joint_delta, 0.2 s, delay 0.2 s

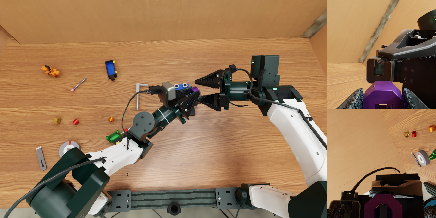R joints 2 85 63 -31 -71 62, 321 -82 272, 17 94 -28, -42 -18 -89, 59. L joints -40 94 34 71 14 -33, 317 -62 269, 58 -79 19, -75 -44 49, 28. Camera 62 39 785, 37 -2 -93, -3 -100 1

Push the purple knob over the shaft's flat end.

R517493490531531545500 L500500500500500500472
